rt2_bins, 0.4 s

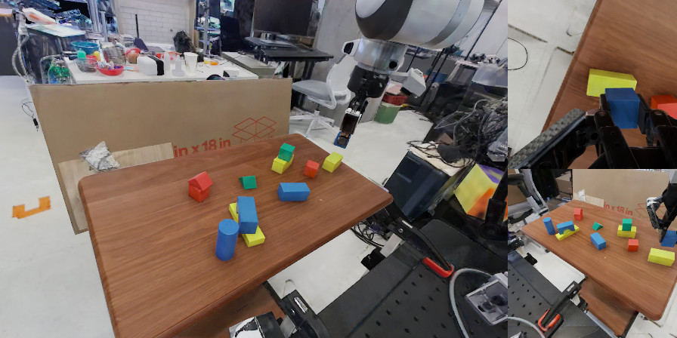R 581 -222 89, 0 0 -100, -45 89 0, 29. Camera 278 298 333, 63 -53 -57, -54 -82 17

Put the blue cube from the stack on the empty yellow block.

0 128 128 128 128 128 128 254
